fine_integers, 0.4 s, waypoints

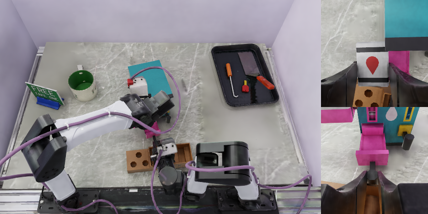R 194 4 70, 96 27 -7, 27 -96 0, 18. L 267 76 142, 65 18 -74, 27 -96 0, 45. Camera -174 22 975, 50 -3 -87, -2 -100 3
19414,434,7013,-21538,-2923,-20030,1786,26747,7577,14236,-28124,-3845,-10938,4530

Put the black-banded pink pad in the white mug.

21957,1360,6923,-21511,-3067,-19872,0,31719,17999,20920,-29181,-1709,-7039,0
